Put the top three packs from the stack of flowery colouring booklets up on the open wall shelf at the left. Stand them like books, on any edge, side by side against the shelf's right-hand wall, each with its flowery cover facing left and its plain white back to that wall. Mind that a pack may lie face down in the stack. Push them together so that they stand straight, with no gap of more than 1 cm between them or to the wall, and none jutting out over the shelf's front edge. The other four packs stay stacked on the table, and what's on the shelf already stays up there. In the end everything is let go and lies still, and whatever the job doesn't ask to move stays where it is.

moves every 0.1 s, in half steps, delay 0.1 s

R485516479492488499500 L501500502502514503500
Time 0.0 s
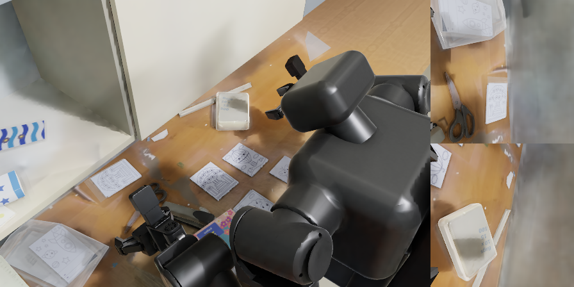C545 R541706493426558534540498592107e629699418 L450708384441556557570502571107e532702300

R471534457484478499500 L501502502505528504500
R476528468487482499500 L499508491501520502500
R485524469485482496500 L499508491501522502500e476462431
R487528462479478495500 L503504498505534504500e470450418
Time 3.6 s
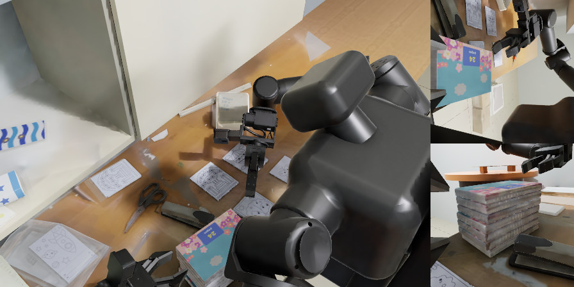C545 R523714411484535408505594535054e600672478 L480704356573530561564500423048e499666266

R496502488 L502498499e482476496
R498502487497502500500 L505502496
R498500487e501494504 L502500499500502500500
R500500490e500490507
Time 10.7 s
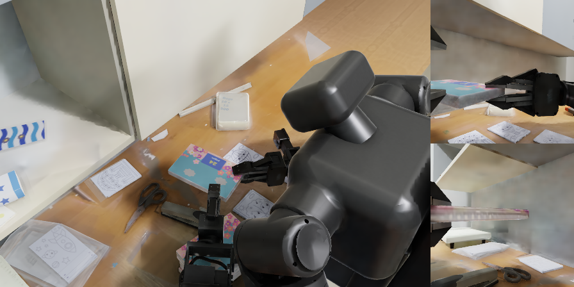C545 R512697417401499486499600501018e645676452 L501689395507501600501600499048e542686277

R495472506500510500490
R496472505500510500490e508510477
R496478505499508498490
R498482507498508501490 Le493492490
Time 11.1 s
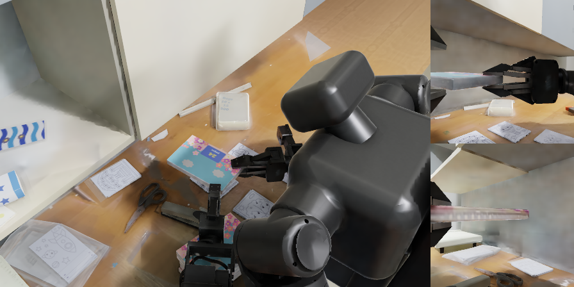C545 R511693418400500492500600500018e645678449 L501689395507501600501600499048e542686277

R498484507501506502490 L503500500503500500500e493492490
R498488504500504500490
R498486504500504500490
R498486504500506500490
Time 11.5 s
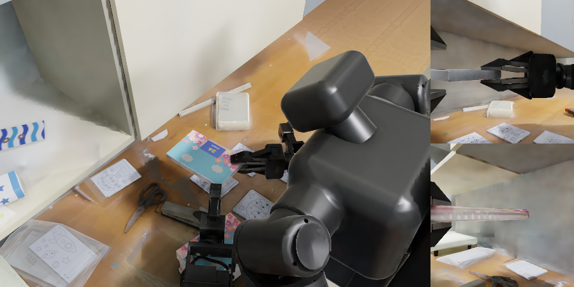C545 R511690419400500496500600501018e646679447 L501689395507500600500600500048e542686276

R498488501
R499494498
R500498500
hold
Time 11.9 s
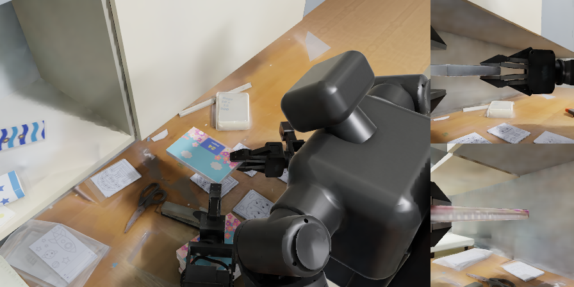C545 R510689420400500498500600500018e646679446 L501689395507500600500600500048e541686277

hold
L500500517
L502500536
L503496545501500502494
L503496545503500500494
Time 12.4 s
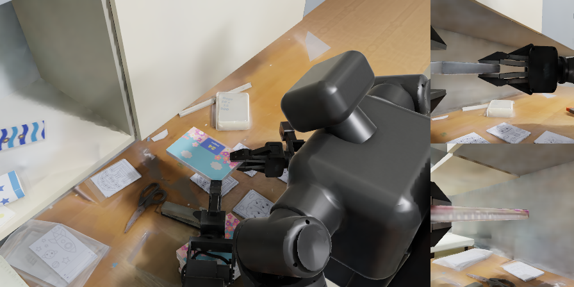C545 R510689420400500498500600500018e646679446 L502689400507501600500600499046e540689279

L503496545503500500493
L501496546502500499495e478522524
L501494529502500499460e481510509
L503498510501500502461
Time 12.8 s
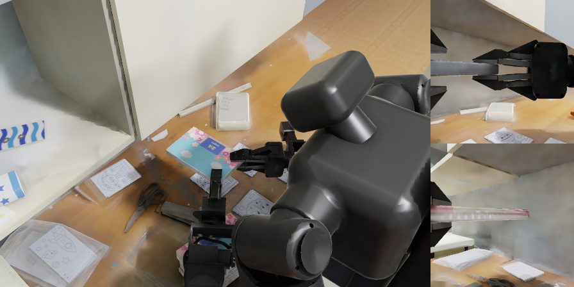C545 R510689420400500498500600500018e646679446 L502689408507500600501600500028e538693283

L501500502501500502473
L500500500500500500484
L500500500500500500484
L500500500500500500484
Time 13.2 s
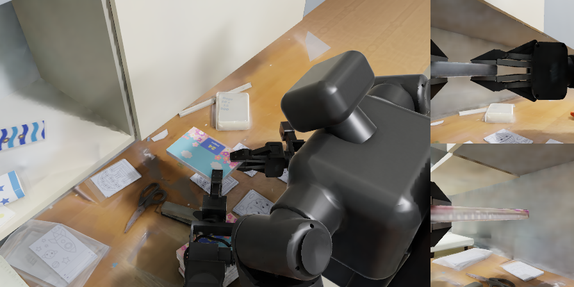C545 R510689420400500498500600500018e646679446 L502689408507500600500600500018e537693284

R500500500500500500529
R500500500500500500529
R500500500500500500524
R500502500500500500507
hold
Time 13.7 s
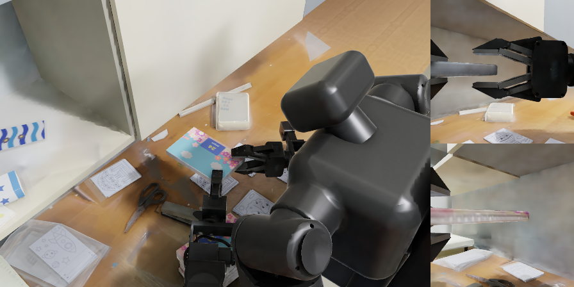C545 R510688420400500498500600500045e647678446 L502689408507500600500600500018e537692283

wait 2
R532504499 L494498482499500496490
R560506498 L488498464501502492490
R552508497 L489502468
R535530484502488493500 L483502477499504486490
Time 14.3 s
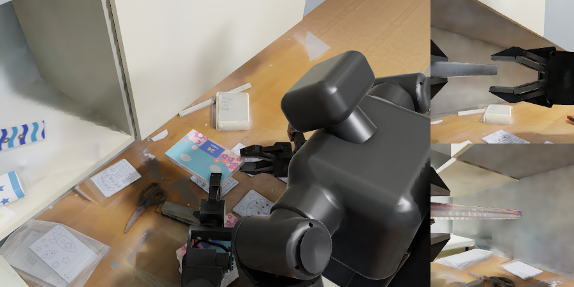C545 R518689419400500498500600500045e650672450 L501689404507499600504600501018e535691280

R528548474505478494500 L479496478501508474490
R518566470509472491500 L473496477501510474490
R503570470509470491500 L477492479504510475490
R495550484506478495500 L485494486503506483490
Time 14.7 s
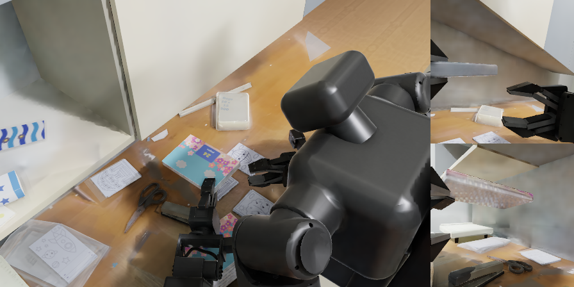C545 R522701413402505479505600504045e649667455 L497687399513494599524597503018e529688277

R492546489506478495500 L487488482503508480490
R491550484507470492500 L488478474506512474490
R490548490507468492505 L487476465506512471490
R489540495508470494505e473512517 L489472461508512470490
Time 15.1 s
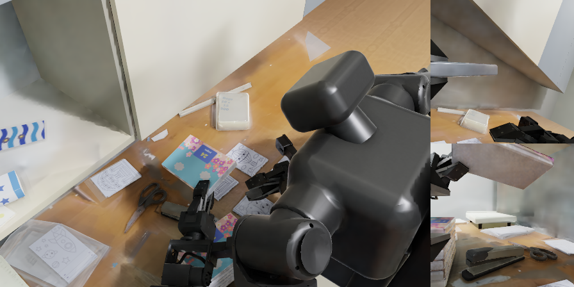C545 R521711409409511461508599508046e644669459 L495682394518486597541591505018e523685273

R491528501508468494506e471510518 L493468456509512469490
R491520504506466495500 L493464453510510470490
R491514509508466497500 L492460449513510471490
R493510508508466497500 L491458444514508472490e482460471
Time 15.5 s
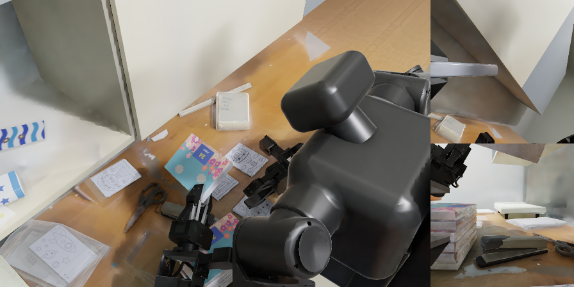C545 R521716407422516440510599514052e638671464 L493673385521473594561578509018e518679268

R495504506506480498500 L494476465508504484490
R496504505506482498500 L497476465508504484490
R505506496504474495500 L493460453513506478490
R498502504505478496500 L494468462510504483490
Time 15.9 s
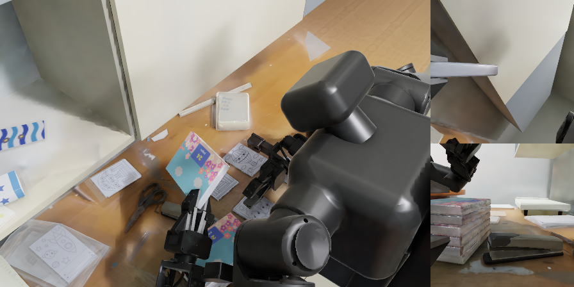C545 R521717407434520427510598519052e632673467 L492666376520461590573567513018e516673265

R496502505506478498500 L494468462511502485490
R500504500506474495500 L492456451516504481490
R497502502505478496500 L492464459514504485490
R497500502505478496500 L489464461514502485490
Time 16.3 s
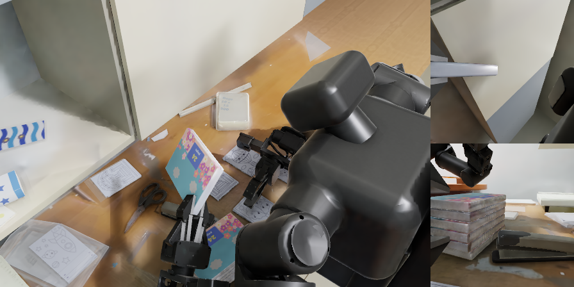C545 R521717407447525419509597524052e624675470 L490658368516450585580557518018e516668262

R501504502506474495500 L484454455517500480490
R497502502505480496500 L487464465514502485490
R495502504505482496500 L486464468515502487490
R500504500504478495500 L477454462519500481490e498486494
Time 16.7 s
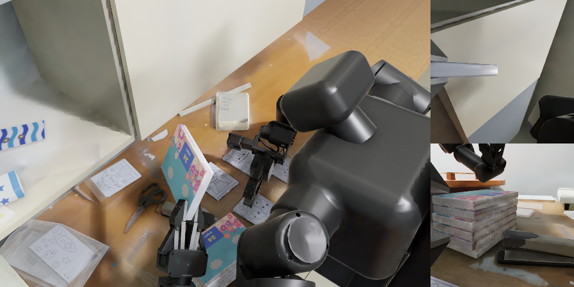C545 R522718407462529412508596528052e615677472 L487650360510439579586544524018e515664260

R497500502503484498500 L484468472512500486490
R495502504503486498500 L482464476513502488490
R501504502505484496500 L469452471520500483490
R498502501505488496500 L480464480515502489490e497498500
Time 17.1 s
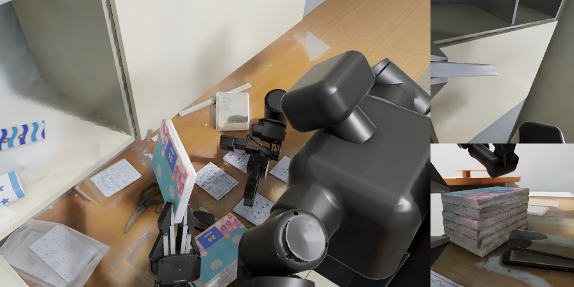C545 R522718407474531409507595531052e607678473 L481641353501429570591530529018e514662259

R498502501503492498500 L476468488512502489490e498502501
R500502500503492498500 L465462486515500484490
R500502500502492499500 L469462488515500487490
R498502501502494499500 L474470494513500491490
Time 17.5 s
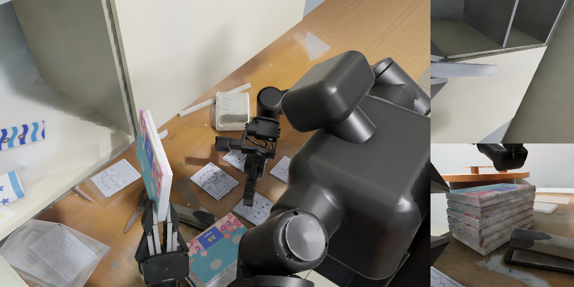C545 R522718407479533408506594533052e603678474 L475635350494423564593518532018e513662259

L477476499510500493490e501514504
Re491486511 L481480501508502494490e508516504
R502500499502498499500e491484511 L486484501506500495490
L488486501505500496490
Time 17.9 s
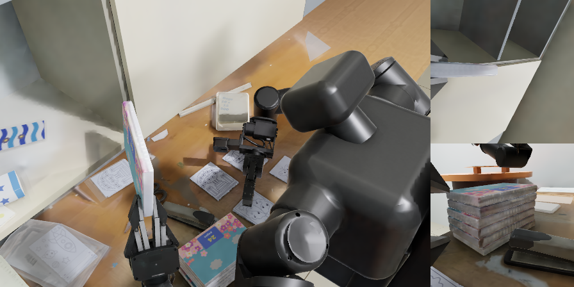C545 R522719408481534408507594533052e601677475 L471631350490420559594512532018e512663260

R500500500500498500500 L490488500
L493490500503502498490e512512503
L491490501503502498490e518516504
R500502500500498500500e491486511 L492488499505500496490
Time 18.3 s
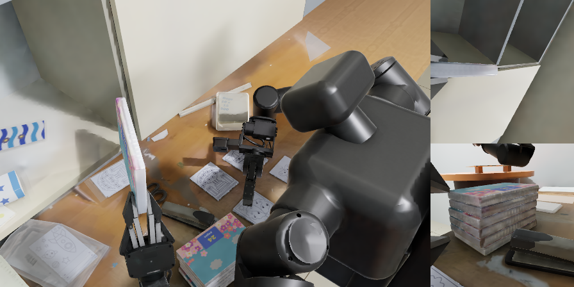C545 R522719407481534408506594533052e600676476 L468629350488419558594509532018e513665261

Re491484511 L493490500
L497494500
L500496500e507506502
Le507506502
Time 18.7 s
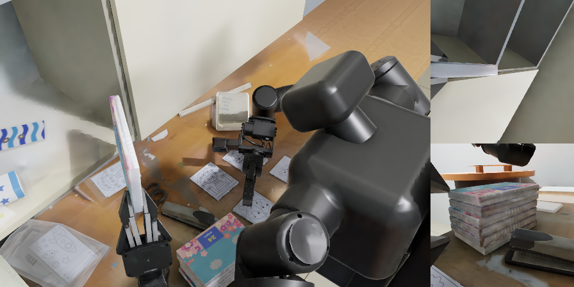C545 R522719407482534408506594533052e599675477 L467629350487419557594507532018e514666261

L500496500
L500496500
hold
hold
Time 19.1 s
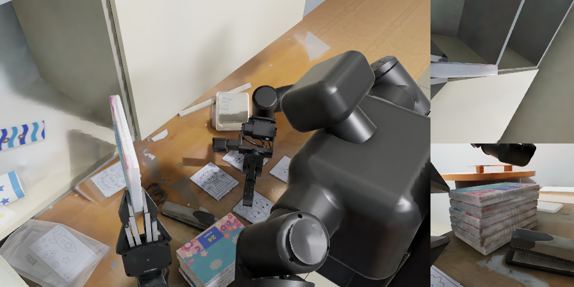C545 R522719407482534408506594533052e599674477 L467628350487419557594507533018e515667262

hold
hold
L495502531502486496490
L491504559502472496490
L492500543505478496490
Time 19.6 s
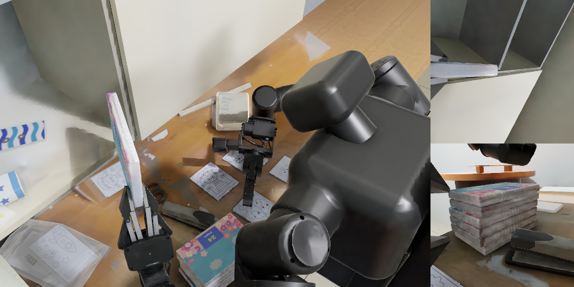C545 R522719407482534408506594533052e599674477 L466629356480419556591506542018e518674266

L492498543505478496490
L490504561504472495490
L490500544505478496490
L490498544505478496490
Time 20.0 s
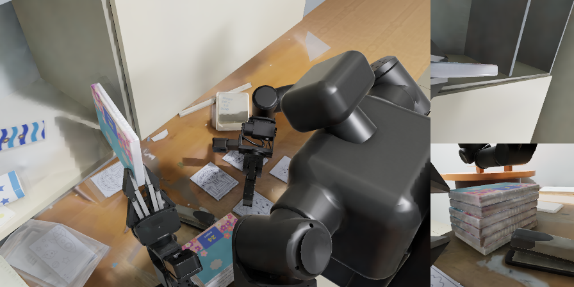C545 R522719407482534408506594533052e599674477 L465630366470419550583503556018e525689278

L489504560502472496490
L494502546505480496490
L491502541505484496490
L487508547502480496490
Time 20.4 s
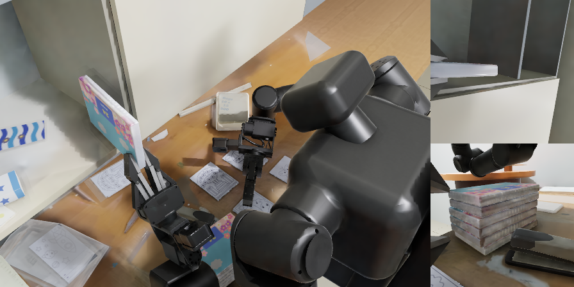C545 R522719407482534408506594533052e599674477 L463631376461419544573501569018e528698291

L490508540503484498490
L492508533502490499490e482514530
L491510531500492500490e472508516
L494510529500494500490
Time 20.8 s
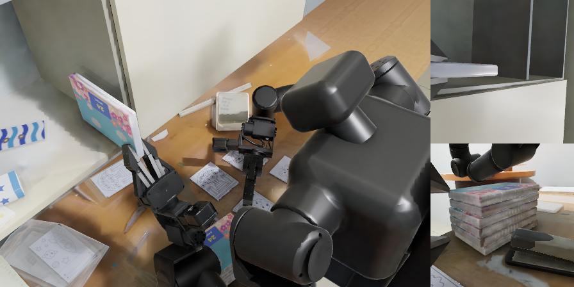C545 R522719407482534408506594533052e599674477 L461632383456419538566500576018e528702299

L495508524499494498490
L500508517e481500501
L505508514e474496492
L507508517
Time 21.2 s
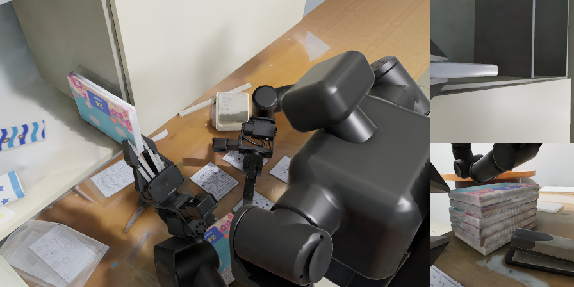C545 R522719407482534408506594533052e599674477 L461633386454419537563500578018e525703301

L506508515
L505508511
L505506511e486498498
L505504506e485498496
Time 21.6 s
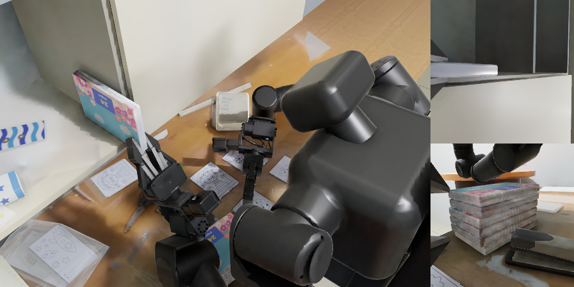C545 R522719407482534408506594533052e599674477 L461634388454419537563500578018e524703300

L504502505
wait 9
L502502503
L504502505
L505502506
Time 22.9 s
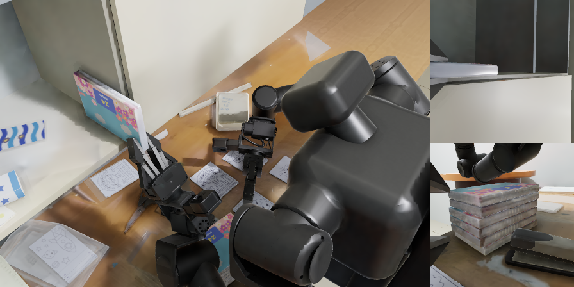C545 R522719407482534408506594533052e599674477 L462634388454419537563500577018e522703300

L500500500
hold
hold
hold
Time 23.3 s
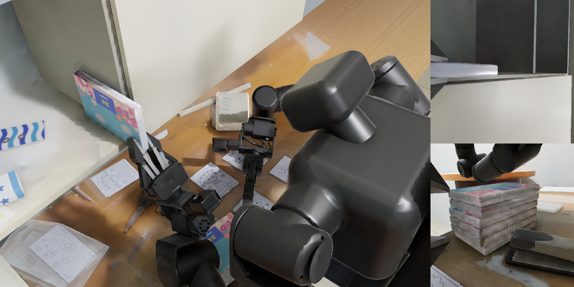C545 R522719407482534408506594533052e599674477 L462634388454419537563500577018e522703300

hold
L499500498500500500514
L499500498500500500511
L522504479500498500508
L545510460
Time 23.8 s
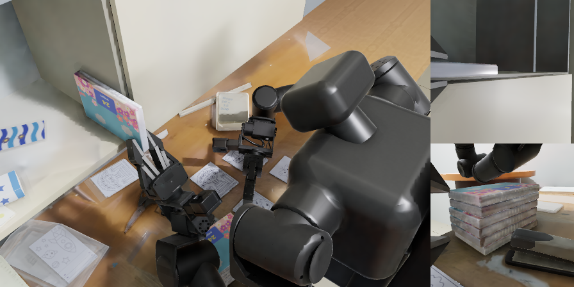C545 R522719407482534408506594533052e599674477 L464635387455419538563500577027e524702297

L538510464e530480456
L523500471496500495488e523476456
L522490472493500490488
L511480477491498487477
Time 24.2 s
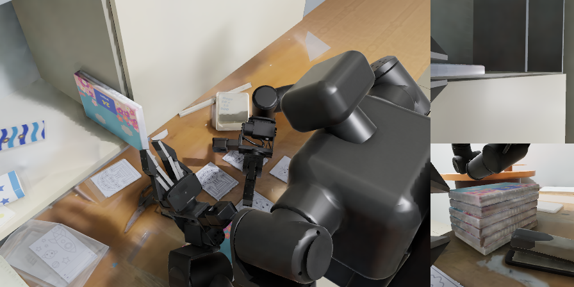C545 R522719407482534408506594533052e599674477 L470635381452422540563500577018e530698290

L499474486491498487483
L482476503495498494492
L470484517
L462490526
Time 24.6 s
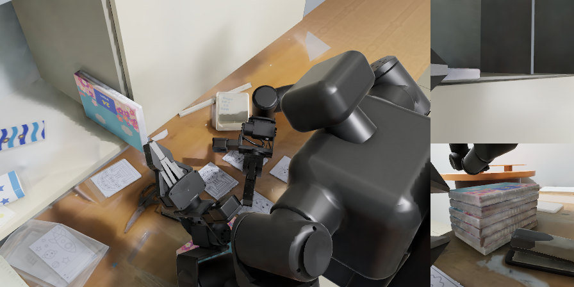C545 R522719407482534408506594533052e599674477 L468631381447427543563500578000e531696287

L460496530
L456498532
L455496530
L457496529
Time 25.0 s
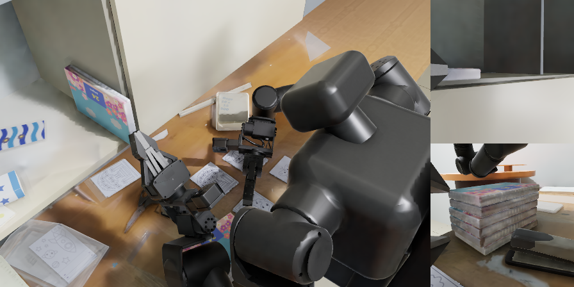C545 R522719407482534408506594533052e599674477 L460631388447427543563501578000e524700294

L458498531
L492502496499500498500
L526506458
L540510443
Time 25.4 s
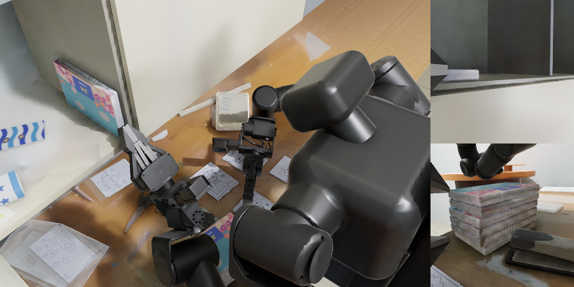C545 R522719407482534408506594533052e599674477 L458631387448427544563501577000e521700295

L520496466489502498500
L503478483479506498500
L488458497473512497500
L477454509470514497500
